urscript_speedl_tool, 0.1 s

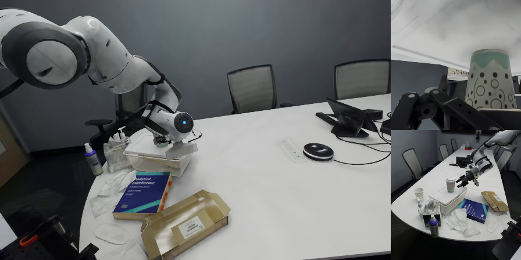R -185 467 839, -33 58 74, -91 0 -41, 88. Camera 644, -5 46 89, 99 11 0

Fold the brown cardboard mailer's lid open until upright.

speedl(in_tool([0.037, -0.159, -0.123, 0.66, 0.64, 0.49]), a=5)
rq_move(0)
